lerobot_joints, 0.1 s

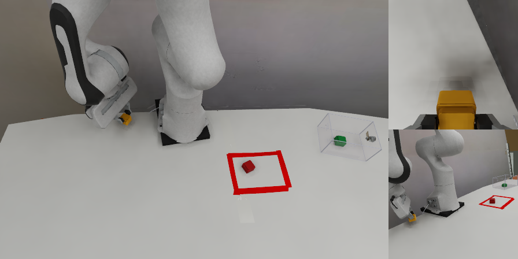R joints -72 7 -31 -172 28 154 42, -202 58 48, 31 -23 -92, 61 79 1, 31. Camera -115 -508 728, 17 56 -81, 97 -22 6
{"j1.pos": -72.3, "j2.pos": 6.8, "j3.pos": -30.6, "j4.pos": -171.9, "j5.pos": 28.0, "j6.pos": 153.7, "j7.pos": 41.8, "grip.pos": 39}

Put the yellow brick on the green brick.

{"j1.pos": -76.9, "j2.pos": -1.5, "j3.pos": -32.4, "j4.pos": -173.8, "j5.pos": 11.0, "j6.pos": 149.2, "j7.pos": 53.9, "grip.pos": 33}
